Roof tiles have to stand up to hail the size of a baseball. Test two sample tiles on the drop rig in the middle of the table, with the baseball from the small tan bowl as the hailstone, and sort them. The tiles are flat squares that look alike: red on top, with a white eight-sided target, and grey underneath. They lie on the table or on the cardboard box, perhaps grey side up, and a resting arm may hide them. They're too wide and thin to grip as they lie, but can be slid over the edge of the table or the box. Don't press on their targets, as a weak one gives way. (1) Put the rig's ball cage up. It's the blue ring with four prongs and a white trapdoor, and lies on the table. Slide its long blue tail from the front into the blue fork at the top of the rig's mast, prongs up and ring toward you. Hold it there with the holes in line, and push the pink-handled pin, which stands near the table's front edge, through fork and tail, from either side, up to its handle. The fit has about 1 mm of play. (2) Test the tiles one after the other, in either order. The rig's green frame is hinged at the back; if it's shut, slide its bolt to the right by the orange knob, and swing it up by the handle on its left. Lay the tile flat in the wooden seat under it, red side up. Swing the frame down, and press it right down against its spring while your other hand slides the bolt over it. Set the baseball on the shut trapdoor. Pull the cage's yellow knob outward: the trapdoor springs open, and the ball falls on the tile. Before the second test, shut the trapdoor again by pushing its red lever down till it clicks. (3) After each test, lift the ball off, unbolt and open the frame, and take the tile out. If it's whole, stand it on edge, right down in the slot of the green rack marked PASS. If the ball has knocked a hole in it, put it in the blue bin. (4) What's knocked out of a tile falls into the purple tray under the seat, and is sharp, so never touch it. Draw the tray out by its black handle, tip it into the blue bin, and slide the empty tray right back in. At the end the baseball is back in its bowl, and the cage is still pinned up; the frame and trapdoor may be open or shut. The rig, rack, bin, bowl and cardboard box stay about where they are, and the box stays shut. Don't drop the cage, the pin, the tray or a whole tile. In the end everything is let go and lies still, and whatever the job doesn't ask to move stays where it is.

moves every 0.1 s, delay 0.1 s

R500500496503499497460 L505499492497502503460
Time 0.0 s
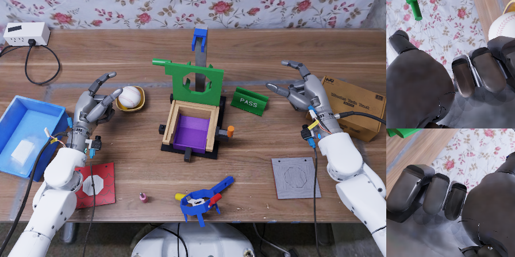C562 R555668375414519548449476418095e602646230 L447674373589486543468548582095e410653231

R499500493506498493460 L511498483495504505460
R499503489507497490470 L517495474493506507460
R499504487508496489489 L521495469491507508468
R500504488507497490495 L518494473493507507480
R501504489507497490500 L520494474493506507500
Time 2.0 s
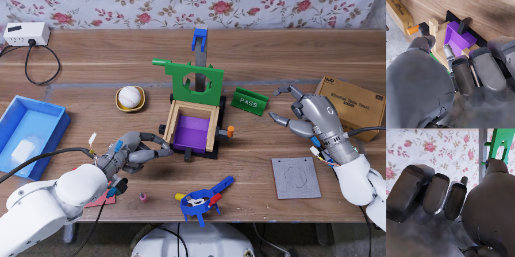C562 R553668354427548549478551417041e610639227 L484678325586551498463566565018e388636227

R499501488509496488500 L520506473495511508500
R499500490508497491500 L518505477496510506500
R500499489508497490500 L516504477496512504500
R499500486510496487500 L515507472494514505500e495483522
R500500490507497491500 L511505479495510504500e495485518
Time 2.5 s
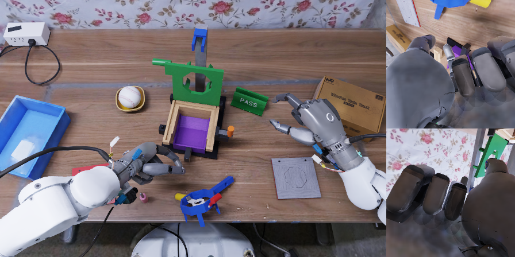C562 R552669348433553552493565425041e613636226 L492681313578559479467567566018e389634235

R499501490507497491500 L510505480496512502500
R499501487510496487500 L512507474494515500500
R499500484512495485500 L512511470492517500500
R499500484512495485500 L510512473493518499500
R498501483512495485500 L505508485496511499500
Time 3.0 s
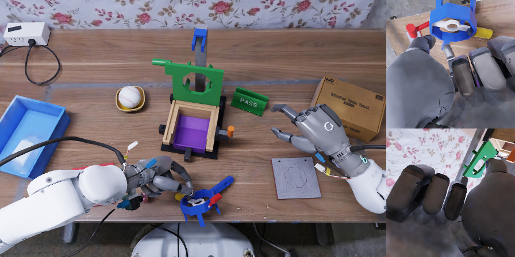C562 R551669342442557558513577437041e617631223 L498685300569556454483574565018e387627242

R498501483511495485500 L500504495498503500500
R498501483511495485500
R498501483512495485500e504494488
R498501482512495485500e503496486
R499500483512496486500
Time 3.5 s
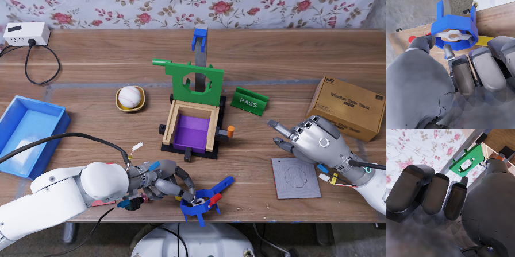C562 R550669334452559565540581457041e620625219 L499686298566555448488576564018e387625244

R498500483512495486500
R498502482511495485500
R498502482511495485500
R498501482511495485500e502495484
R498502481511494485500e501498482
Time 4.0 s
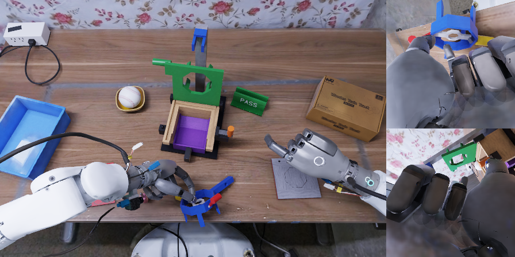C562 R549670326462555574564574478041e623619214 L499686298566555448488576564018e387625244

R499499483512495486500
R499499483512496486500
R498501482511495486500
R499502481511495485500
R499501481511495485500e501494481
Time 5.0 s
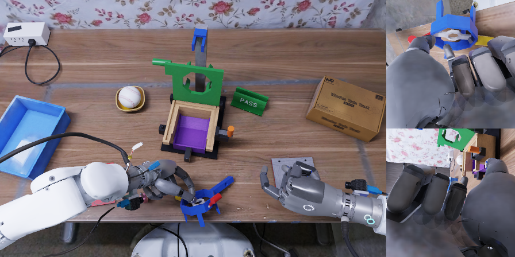C562 R548670310472539588593533515041e624613198 L499686298566555448488576564018e387625244

R499500492504498496500
R500499494503499496500
R500499494505499494500e502491495
R500499492506498494500e502490494
R499501490505498494500
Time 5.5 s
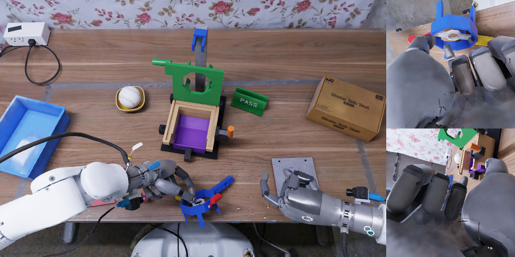C562 R548669307473533591596521520041e624610194 L499686298566555448488576564018e387625244

R499501492503498494500
R499500496502499497500
hold
hold
hold
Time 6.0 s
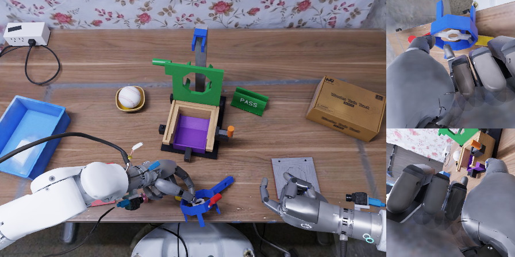C562 R548669304473531591596515523041e624608192 L499686298566555448488576564018e387625244

hold
L502503496
L504505492
L506507488
L507507488
L507506490
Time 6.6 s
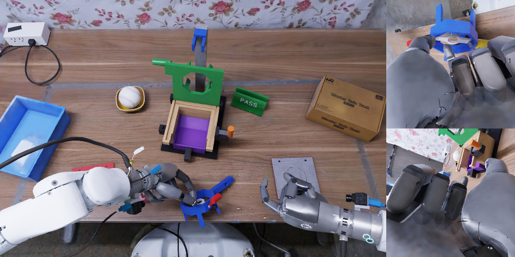C562 R548670304473531591596515523041e624608192 L499688296566555449487575564018e387626243

L505504493
L505503493
L505504493
L506504492
L505505492
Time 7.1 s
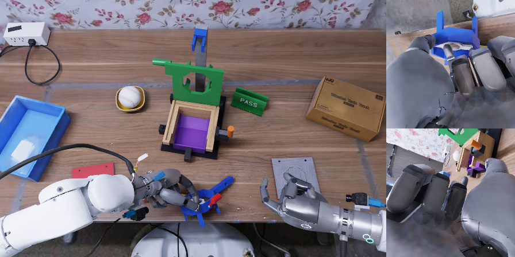C562 R548670304473531591596515523041e624608192 L501690293566555449487576564018e388628242

L504503494
L503501496
L502500498
L502500498
L502500498
L502500499
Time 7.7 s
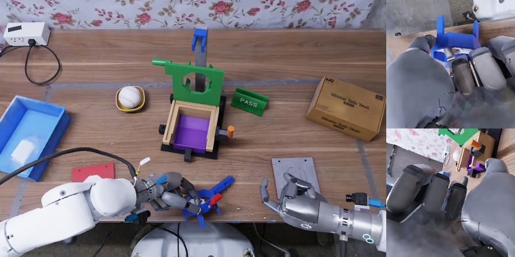C562 R548670304473531591596515523041e624608192 L502691291566555449487576564018e388629242

hold
hold
hold
hold
L500500500500500500482
L500500500500500500482
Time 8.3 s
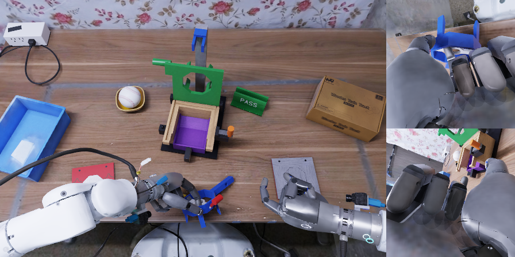C562 R548670304473531591596515523041e624608192 L503691291566555448487576564011e388629242

hold
hold
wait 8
L500491501
L500482503
L500473509
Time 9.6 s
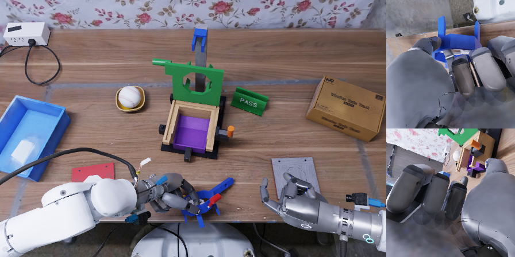C562 R548670304473531591596515523041e624608192 L502690291566554448487576563002e388629242

L501468514
L501478511
L502490506
L501498501
hold
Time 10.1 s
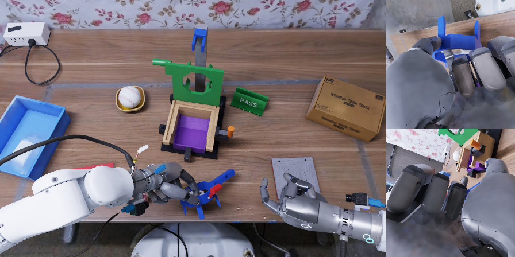C562 R548670304473531591596515523041e624608192 L502681294566555449487576564002e388626245

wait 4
L497496503498499496500
L494493505496497492500
L486492511494494489500
L482491514492492486500
R488504498500499502500 L480491516492492484500
R475508496500498503500 L479491516492492484500
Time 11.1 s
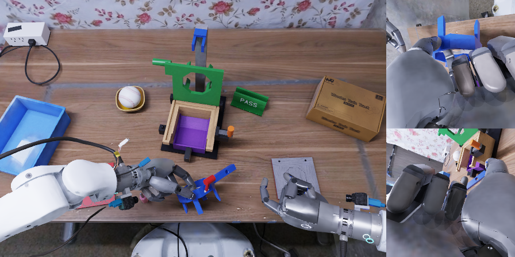C562 R547670304473530591596515523041e624609193 L499676297578536449499583556002e383623238

R466512493498498502500 L482493512493493487500
R463512493498499501500 L484495510494493490500
R461512492498499501500 L487495509494494490500
R472508494 L490498506496496493500
R472509494496500499500e498512509 L490498507496496494500
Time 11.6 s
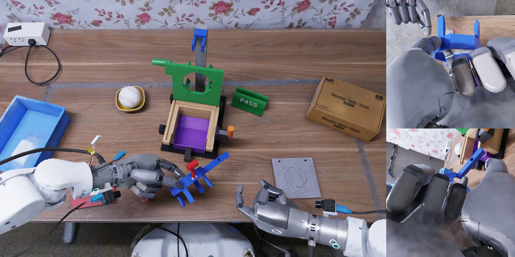C562 R533676302472532591596518523041e625611199 L493672302588513454512587547002e380620231

R469511495494502497500e496516511 L490495506495496491500
R461509494494502497500 L488494508495495490500e501507490
R471503497496501498500 L490498506496496494500e502507491
R471505496496501497500e494520513 L491496507496496493500
R469509496494503495500e489531515 L490493507496496491500
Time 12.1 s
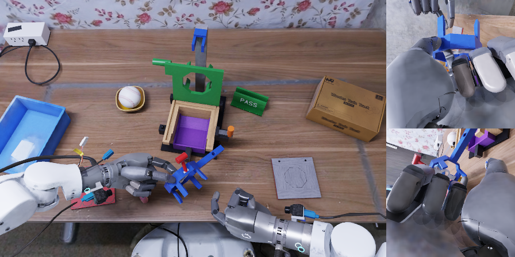C562 R519682299478543588597515517041e623617206 L489669305591497459521588542002e380622227

R461508495494503495500 L488494508495495490500
R469501499497501497500 L491497506496496493500
R469502500498499499500 L491497506496496493500
R468507499498500499500 L490494506495496491500
R462511497498499498500 L488494507495495490500e504510492
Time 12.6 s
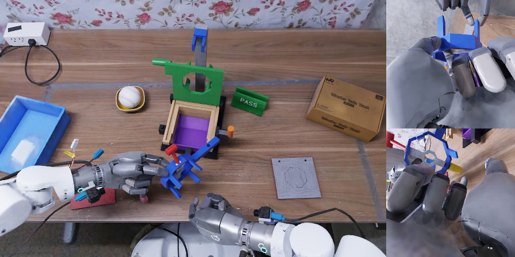C562 R506688297486552584599508512041e616632213 L484666308592481466532587537002e380623225

R471505498 L491497506497496493500e504509493
R471506499501498501500 L491496506496496492500
R470512499502498502500 L489493506495496490500
R464516495501497502500 L488494507495495490500
R474511496501497502500 L491497505497496493500
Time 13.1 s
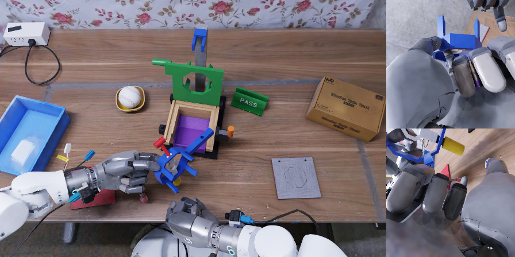C562 R491694296484552584599508514041e606645217 L480662310590464474543584533002e381627222

R474511497504497503500 L491496505497497493500
R471515498506497503500 L490494506495496491500
R465520494505496504500 L488494508495495490500
R475514495504497503500e488508505 L491497505496496493500
R476515497505498503500e488508505 L491497505496496493500
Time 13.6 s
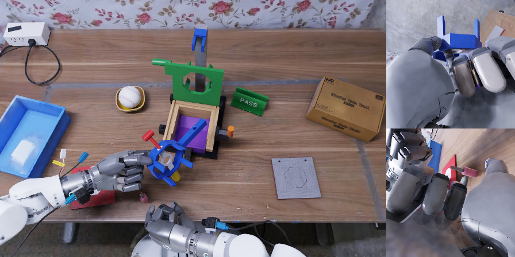C562 R477701295477543587597512519041e597652218 L476660313585450483553579531002e382629220

R472516500509499504500 L489494506496496491500
R467521498509499504500 L488494506495496489500
R476517495505499503500 L491497505497497493500
R489509497e497501514 L488495506495495490500
R498502501e505496517 L483490509493493485500
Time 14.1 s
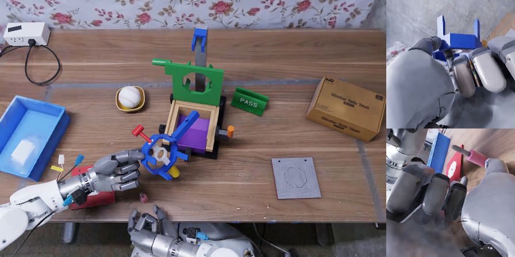C562 R465708294474532591596515522041e590656218 L471657316577437492563572529002e384632218

R500500502 L481491509492493483500
L481492509492493484500
L481491510492492484500
Re504496510 L481491509492492483500
Re505496512 L482491509492493483500
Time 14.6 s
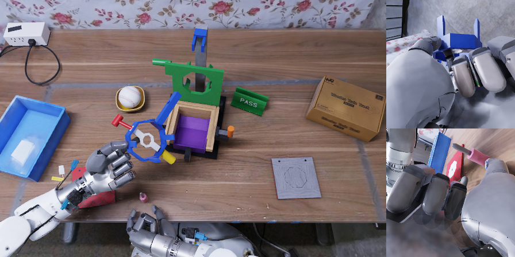C562 R465708294474531591596515522041e590655222 L462651321556417510578556530002e387636214

L482491509493493483500
L481491509493493483500
L481491509492493483500
L482491509492494484500
Re504496510 L483490508493494483500
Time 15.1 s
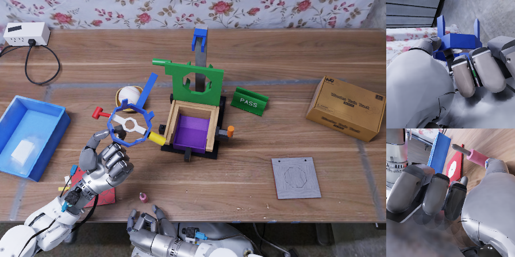C562 R465708295474531591596515523041e591655225 L453646326526407527587535534002e390640210

Re504496511 L484491507494494484500e510510488
L487492506494495487500
L489493505495496489500
L494495502498498494500
L496497502498498495500
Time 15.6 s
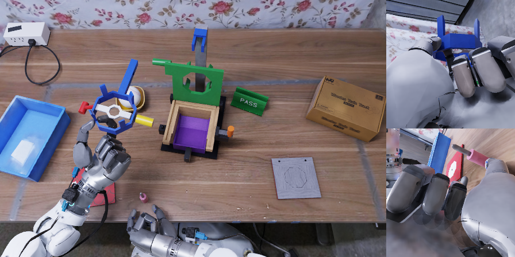C562 R465708295474531591596515523041e592654227 L446642330502407538590518539002e394643205

L494497503498498495500
Re503497508 L494496503498498494500
Re503497508 L494496503497498495500
L494496502497498495500
L494496502498498494500
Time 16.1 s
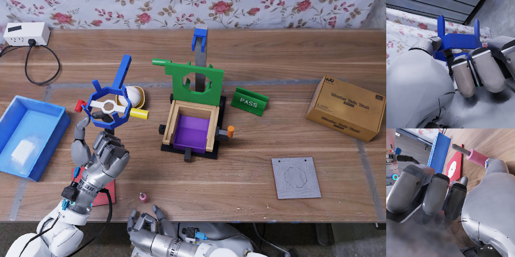C562 R465708295474531591596515523041e593653229 L443640331492409542590512542002e395644204

L496498501499498496500
L499499500
hold
hold
hold
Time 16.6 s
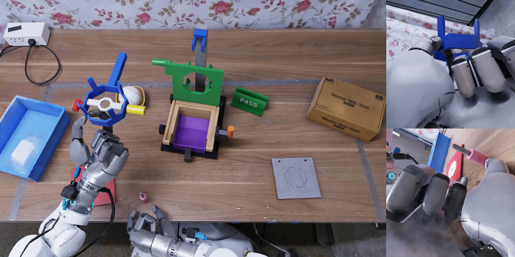C562 R465708295474531591596515523041e593653229 L442640332488410543590508544002e396645203

hold
R499502507
R498504512
R497503514
R497500511
R497500509
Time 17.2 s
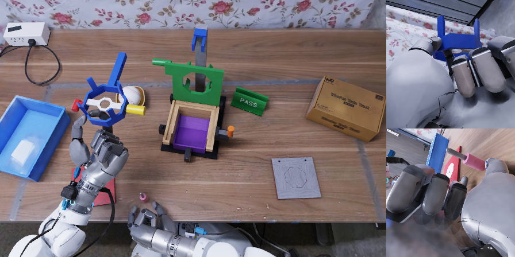C562 R465710298474531591596515523041e591653231 L442640332488410543590508544002e396645203

R497500508
R498500508
R498500508
R497501508e497499509
R497500507e498499509
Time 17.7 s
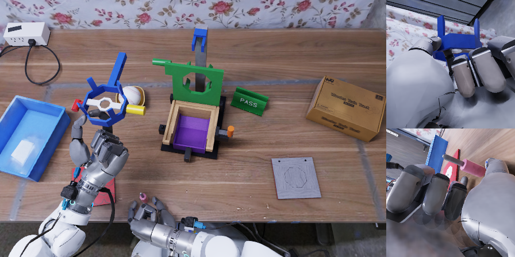C562 R464711302474531591596515522041e590654233 L442640332488410543590508544002e396645203

R498499504
R498499501
R498499499
R498499499
R498499500
R498499500
hold
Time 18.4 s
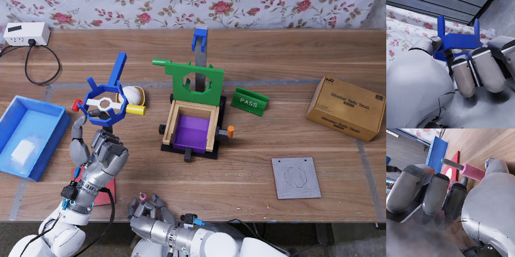C562 R464711303474531591596515522041e590653235 L442640332488410543590508544002e396645203

hold
hold
R500500500500500500460
R500500500500500500460
R500500500500500500487
R500500500500500500487
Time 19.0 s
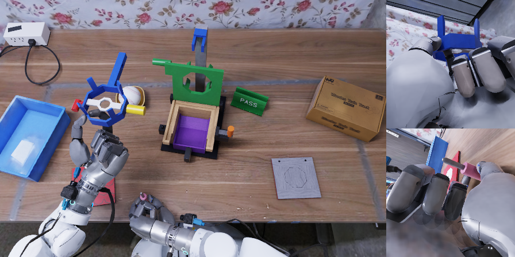C562 R463711303474531591596515522015e590653235 L442640332488410543590508544002e396645203

R500500500500500500487
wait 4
R500487500
R500475500
R500465502
R501465503
R501478502
R501491502
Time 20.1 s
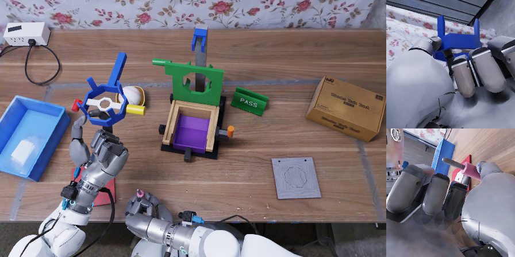C562 R463699302473531591596515523015e592652236 L442640332488410543590508544002e396645203

R503500502
R503501501
R502501501
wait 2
R505493506498501503490
R510486511495502507490
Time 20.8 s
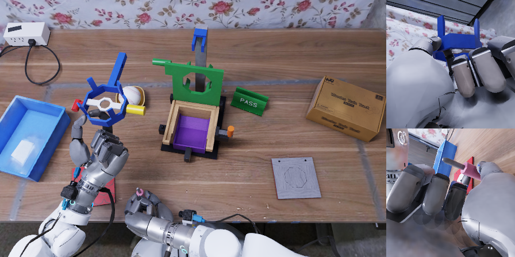C562 R463698303474532591596516522015e593651236 L442640332488410543590508544002e396645203

R515477518492503511490
R518474520491504512490
R515479518493503509490
R514479517492503508490
R516477518490503510490
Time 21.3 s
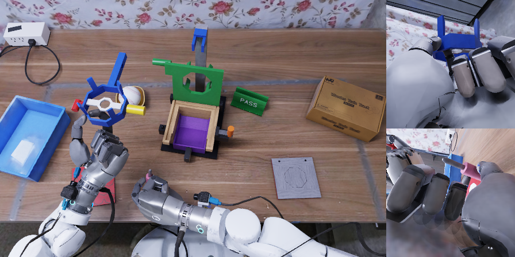C562 R470688310472540587593535514015e599647237 L442640332488410543590508544002e396645203

R515477519492503509490
R516478520491504507490
R516476519488503507490
R514475519491503506490
R514475522490503505490
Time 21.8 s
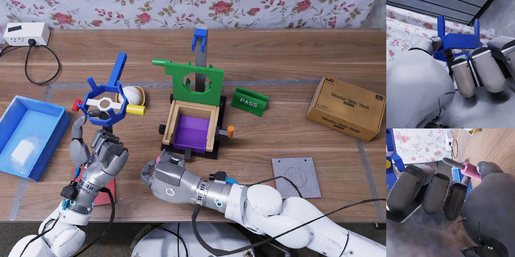C562 R477678319470552580587549501015e604641239 L442640332488410543590508544002e396645203

R514475521487503505490
R514476522491503504490
R513475523490503504490
R513476523485504504490
R511477523490504503490
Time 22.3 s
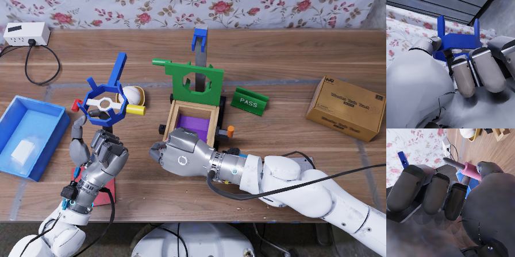C562 R483668326468567567582555484015e607636244 L442640332488410543590508544002e396645203

R509475524491504502490
R508476523486504503490
R506476522490504503490
R504474525490505503490
R502475523485505503490
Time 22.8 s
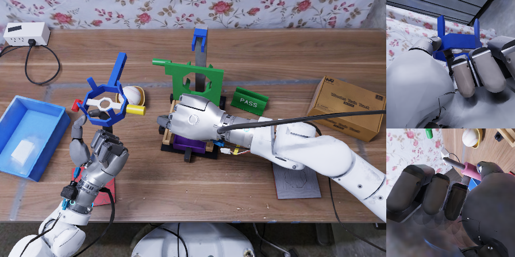C562 R488658337470579554578553467015e606631253 L442640332488410543590508544002e396645203

R501476522491504502490
R500475523491505502490
R497475523486507503490
R497479520491505503490
R495478521491506503490
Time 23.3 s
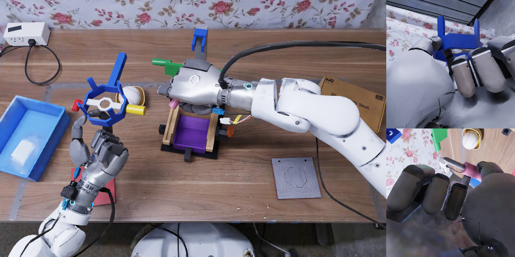C562 R489648347471588538572546448015e601628263 L442640332488410543590508544002e396645203

R495479522485509503490
R493473528484512504490
R491473528485512504490
R489477525486512503490
R489479523487513503490
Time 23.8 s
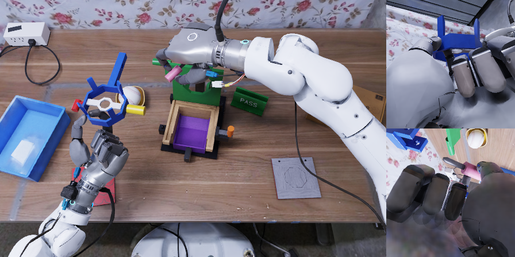C562 R487638359471594520557533425015e592625273 L442640332488410543590508544002e396645203

R489481521487514503490
R490484520487514502490
R490487519487515502490
R490488518488515502490
R491491517489515501490
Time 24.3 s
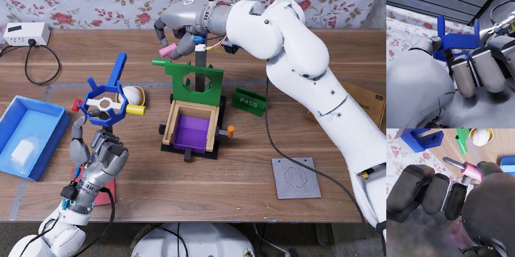C562 R484631370471596505534515407015e580622281 L442640332488410543590508544002e396645203

R492493516489516501490
R493494514490517501490
R494496513490516501490
R495498512490516500490e480480513 L511500499
R496499512490517500490e480476513 L521500498
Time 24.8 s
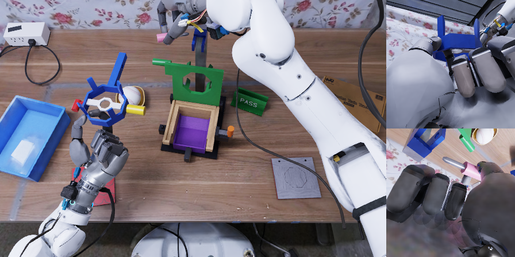C562 R483630378469595494504495400015e568617288 L443640332488410543589509544002e396646203

R497498510492515500490 L533500496
R497498508493513500490 L537500496499500500500
R498500506494511500490 L533499497
R498504505495511500490 L533499496
R499509505495511500490e489486505 L535499497500500501500
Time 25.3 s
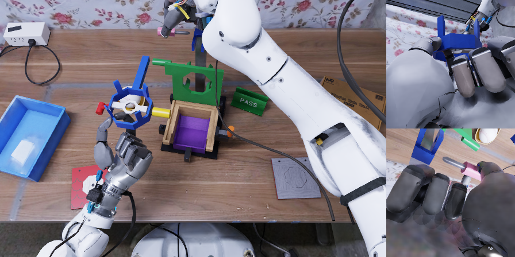C562 R483630382466594489479481404015e560608292 L457640330488411544589510544002e402650201

R499510503495509500490e491486504 L533499496
R501514503498505499490 L532499496
R500518501 L534499497
R499522498 L533500497
R499515498 L528499500
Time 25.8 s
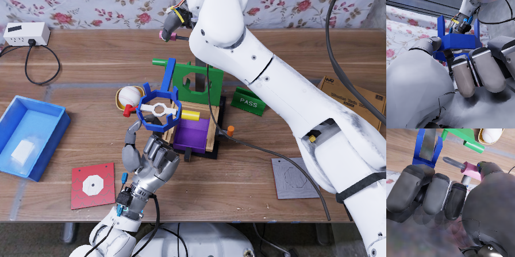C562 R483637384465593489469477408015e557606293 L473640328489411544589511544002e410655202

R500505499 L523499503
Re504495502 L519500504
Re504494502 L515501503
L509501502
L506501504
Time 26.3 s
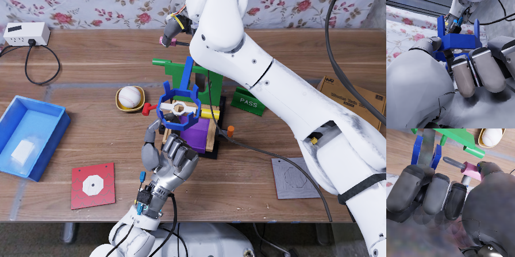C562 R483639383465593488469476408015e558607292 L483640329489411544589510544002e417658204

L505500506
L505500507
L505500507
L505501507
L505500507
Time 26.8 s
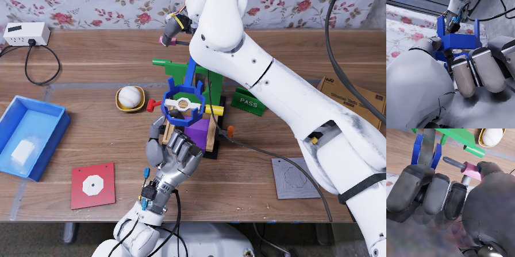C562 R483639383465593488469477408015e558607292 L485640332489411544589510544002e419659206

L504500505
L502500502
hold
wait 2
R501500500501500499490 L501503503
R502500500502499498490 L500504505
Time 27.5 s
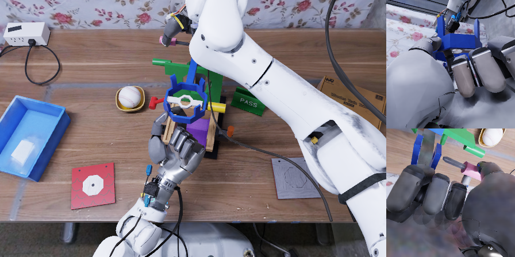C562 R483639383465593488469477408015e558607292 L486640333489411544589510544002e420660208

L500503504
R502499500502500498490
R502498499502500497490
L501499503
L501499506
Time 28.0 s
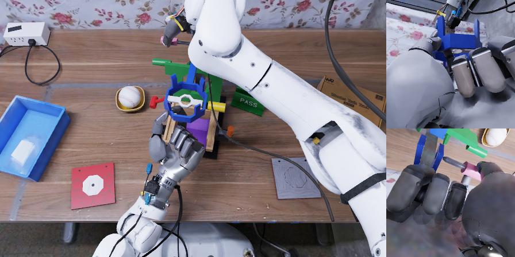C562 R484639383468594491469480407015e559607292 L486641335489411544589511544002e420660209

L501499506
L501499506
L502500507
L501500506
L502500506
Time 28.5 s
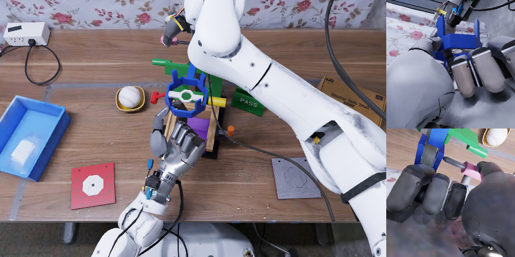C562 R484639383469595491469481407015e559607293 L486641337489411543589510544002e421660211

L500500500
L500500500
L500501499
hold
hold
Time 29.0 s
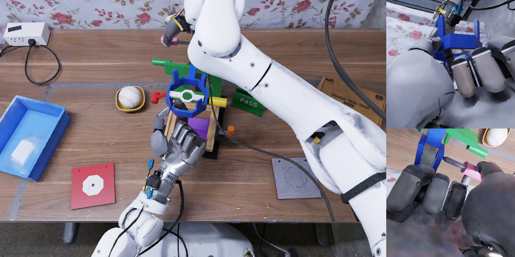C562 R484639383469595491469481407015e559607293 L487641337489411544589510544002e421660212

hold
L499499501
L499499502
L499499503
L500499503
L500500503
L500500503
L500500505
L501500507
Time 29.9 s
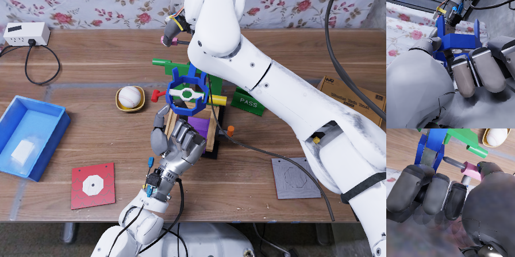C562 R484639383469595491469481407015e559607293 L487641339489411544589510544002e422660213

L501500507
L501500507501500500500
L501501507
L501500506
L501500506
